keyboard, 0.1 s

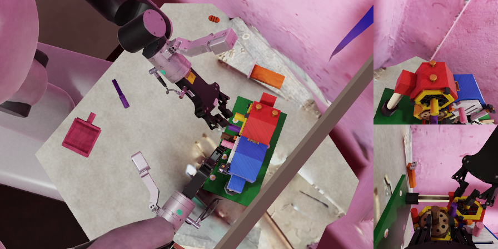R 79 1246 172, 60 -1 80, -2 -100 0, 29. L 79 1197 230, 66 49 -57, -32 -50 -80, 20. Camera 1343, 0 98 18, 100 0 0

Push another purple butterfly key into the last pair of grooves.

R> a2 s3 L> x1
